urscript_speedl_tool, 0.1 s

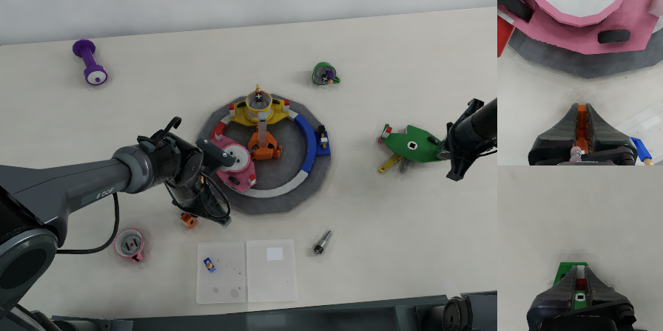R 366 650 334, -8 99 12, -42 8 -90, 10. L -124 668 231, 0 100 1, 78 1 -63, 12. Camera 695, -4 90 43, 100 4 0

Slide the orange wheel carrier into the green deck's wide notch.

speedl(in_tool([-0.030, 0.013, -0.110, -0.05, -0.06, -0.01]), a=5) # right
rq_move(255) # right
speedl(in_tool([0.017, 0.019, -0.102, -0.08, 0.00, -0.06]), a=5) # left
rq_move(255) # left
